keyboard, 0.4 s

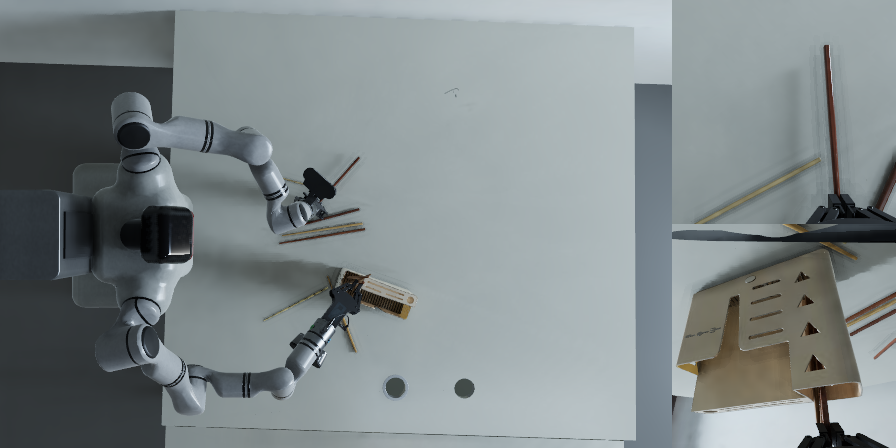R 121 1798 -133, 57 45 68, -76 -2 65, 8. L 22 1971 84, 22 97 14, 74 -7 -67, 5. Camera 1999, 4 100 1, 100 -4 0

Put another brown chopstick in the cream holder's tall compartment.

R> d1 f1 z10 L> a2 r7 s2 x5
